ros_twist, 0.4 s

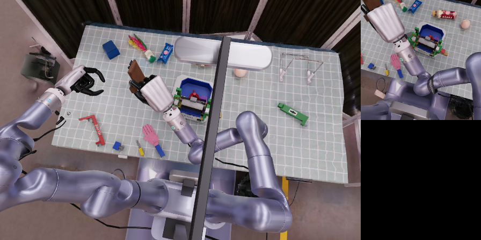R 327 214 422, 2 95 -31, 30 29 91, 21, tips -27 95 110, -47 112 135, -41 79 80, -55 82 68, -71 77 58. L 331 324 397, 10 -89 -43, 99 14 -6, 32, tips 10 100 122, 30 122 149, 33 77 94, 46 80 80, 63 78 73. Camera 20 15 1177, 28 4 -96, 14 -99 0

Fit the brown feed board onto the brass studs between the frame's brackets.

right_twist: {linear: {x: -0.032, y: -0.019, z: -0.071}, angular: {x: -0.61, y: 0.13, z: 0.26}}
right_gripper: {position: 0.000}
right_thumb: {thumb_x: 0.000, thumb_y: 0.000, thumb_z: 0.000}
right_index: {index_x: 0.000, index_y: 0.000, index_z: 0.000}
right_middle: {middle_x: 0.000, middle_y: 0.000, middle_z: 0.000}
right_ring: {ring_x: 0.000, ring_y: 0.000, ring_z: 0.000}
right_little: {little_x: 0.000, little_y: 0.000, little_z: 0.000}
left_twist: {linear: {x: -0.010, y: 0.130, z: -0.064}, angular: {x: 0.53, y: -0.39, z: 0.06}}
left_gripper: {position: 0.038}
left_thumb: {thumb_x: 0.000, thumb_y: 0.000, thumb_z: 0.000}
left_index: {index_x: 0.000, index_y: 0.000, index_z: 0.000}
left_middle: {middle_x: 0.000, middle_y: 0.000, middle_z: 0.000}
left_ring: {ring_x: 0.000, ring_y: 0.000, ring_z: 0.000}
left_little: {little_x: 0.000, little_y: 0.000, little_z: 0.000}
